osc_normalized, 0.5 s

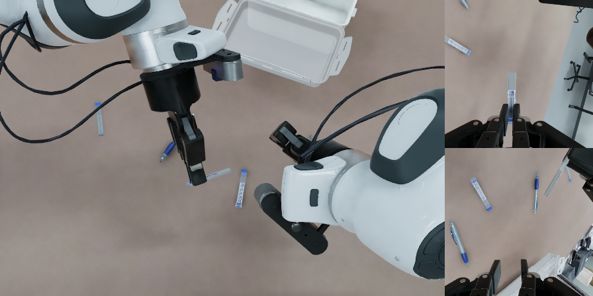R 315 -108 161, 64 30 -71, 38 68 63, 29. L 254 29 171, -67 -24 -71, -65 -29 71, 10. Camera 0 -3 799, 43 -1 -90, 0 -100 1

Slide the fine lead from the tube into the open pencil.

[-0.090, 0.226, 0.014, 0.000, 0.004, -0.005, 0.35, 0.000, 0.000, 0.000, 0.000, 0.000, 0.000, 0.81]
